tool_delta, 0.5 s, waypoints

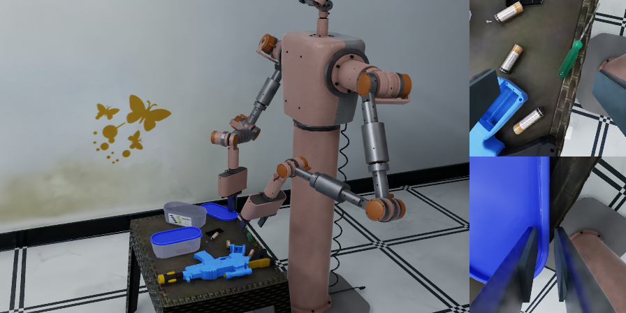R -10 921 1912, -2 100 -1, 67 2 75, 13. L 57 854 1632, -34 86 37, 82 7 57, 78. Camera 941, 0 34 94, 100 0 0

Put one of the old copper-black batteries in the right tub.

R500502480500500500521 L500500500
